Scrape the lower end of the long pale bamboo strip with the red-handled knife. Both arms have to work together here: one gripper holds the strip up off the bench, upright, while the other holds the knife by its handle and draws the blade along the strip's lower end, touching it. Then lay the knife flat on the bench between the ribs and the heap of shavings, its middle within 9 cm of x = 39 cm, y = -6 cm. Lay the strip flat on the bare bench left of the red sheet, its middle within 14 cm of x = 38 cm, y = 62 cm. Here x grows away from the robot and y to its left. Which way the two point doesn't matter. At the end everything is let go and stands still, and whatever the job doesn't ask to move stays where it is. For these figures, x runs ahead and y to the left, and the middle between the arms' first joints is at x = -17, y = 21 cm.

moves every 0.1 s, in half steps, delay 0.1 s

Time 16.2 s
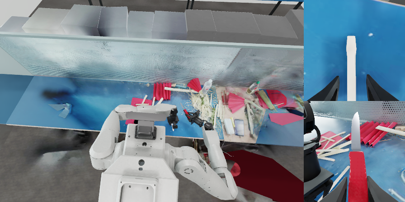C562 R580797377432524569574522564027e616767231 L551828359505595470401501488034e443760358

L498504496498500502491
L496504496500500502491
L494504496500500502491
L494502494498502502491
L496502494498502502491
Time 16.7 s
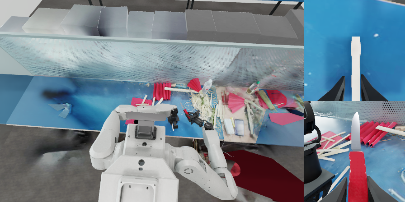C562 R580797377432524569574522564027e616767231 L553828359506595471401503488018e444761358

L494502494498500502492
L494502496498500502494
L494502496498500502494
L494502496500500502495
L496502498500500502495
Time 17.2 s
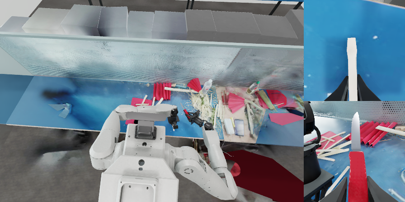C562 R580797377432524569574522564027e616767231 L553828358505595470401502488012e444761357

R498500502 L498492500498500502506
R496498502 L500482500
R490498507 L502456502498500498500
R485494511 L509432507498498494500
R481492516 L514400525493488483500
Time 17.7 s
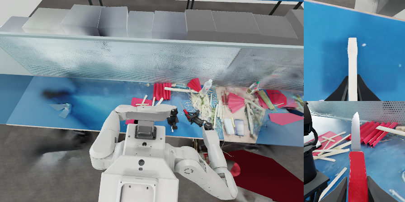C562 R579797377432525569573522564027e616767232 L549826354501594465401497490012e440761357

R479490516 L515378543490478471500
R479492518 L505390558485464457500
R479492516 L491420563482454451500e390512480
R479492516 L482438558480448449500e387528461
R479490516 L478446552480450451500
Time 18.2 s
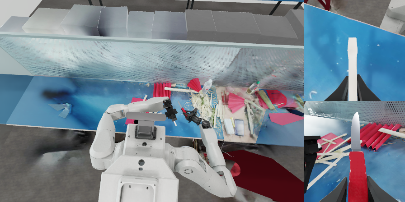C562 R574795380432525569573522565027e615769235 L550803364543580458412526460012e424762354

R481492518 L486436549480452447500
R479492518 L486432555480452447500
R479492518 L490428551480452447500
R479490518 L488432549478452450500
R479490518 L486432549478452450500
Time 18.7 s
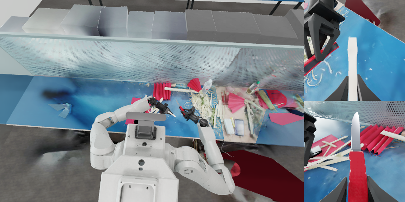C562 R569793384432525569573522565027e615771238 L546788375586543472453543423012e405772338

R479492518 L486434549480454451500
R487494511 L491454535490470469500
R487494511 L491450535489470467500e504536444
R483494513 L490430551485458457500e513544431
R479492518 L487408567480446443500e523554414
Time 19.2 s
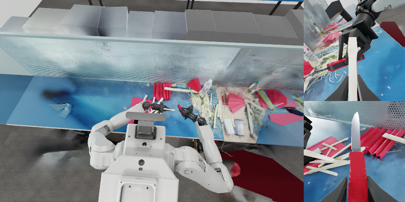C562 R565792387432525569573522565027e613773241 L543775385600506501499538408012e402783319

R477488518 L484422553475446442500e535556405
R479490518 L486424549475448442500e553556404
R479490518500502500500 L484420551475446442500e569554408
R481492516 L484422551480452449500
R485492513 L489434539485464457500
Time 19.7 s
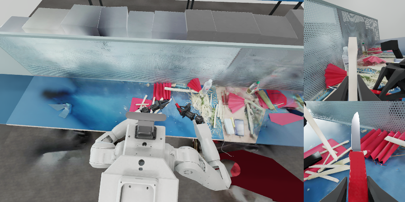C562 R561790390432525569574522564027e612775244 L540763393587471540544511411012e410792302

R489494511 L489450533492476473500
R492496507 L485458535495480482500
R496498504 L488468525499488490500
L486476523502492496500
L488480521504494498500
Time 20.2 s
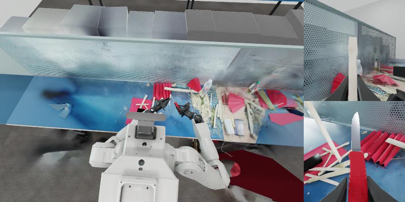C562 R559789391432525569574522564027e611776245 L540758395579462549553499415012e419797295

L488480521504494498500
L488480521504494498500
L488480521502494500500
L491486517
L497490508
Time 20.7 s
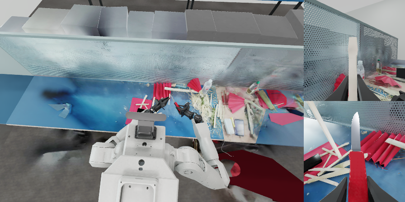C562 R559789391432525569574522564027e611776246 L539757397577462551555499416012e419797295

L498494504
L498498502
L498498502
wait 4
R494494496
R489486493
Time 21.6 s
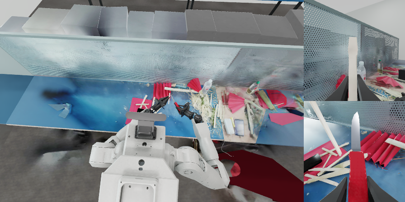C562 R559789391433525570574522564027e611776245 L538756397577462551555500416012e419796296

R477466484502496500500
R466454479504492500500
R464472475504494500500
R466498475
R480526481
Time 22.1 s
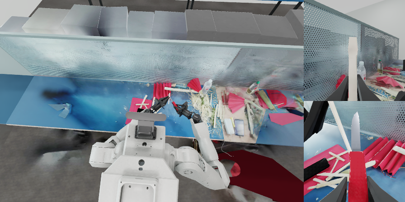C562 R552781388430523568572519567027e611776244 L538756397577462551555500417012e419796296

R489540487
R495544492
R495544492
R493542492
R493542492
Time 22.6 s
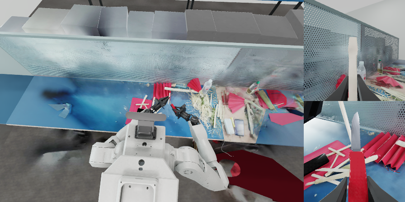C562 R551791387431523569572519566027e609777243 L539756398577462551555500417012e419796296

R493542492
R491542491
R493534492
R493526492
R504510500
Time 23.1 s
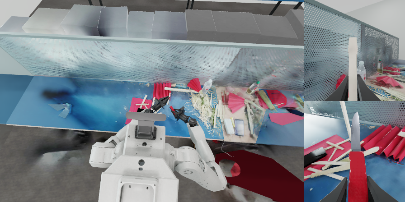C562 R550800386431524568572520566027e607778242 L539756398577462551555500417012e419796296

R512500505
R514472505
R513446507
R508424505
R502418502
